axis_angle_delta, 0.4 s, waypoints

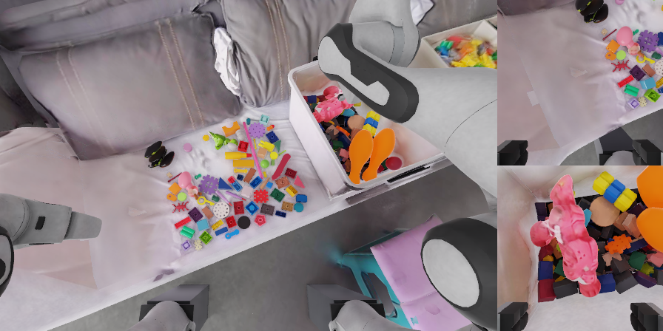R 685 -221 301, 1 0 -100, -97 -24 -1, 77. L 271 447 322, 1 1 -100, -3 -100 -1, 78. Camera 223 41 849, 35 0 -94, 0 -100 0

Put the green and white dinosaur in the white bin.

right position: -2.0 10.8 2.8; rotation: 0.08 -0.13 0.99 15.0; gripper: 7.8
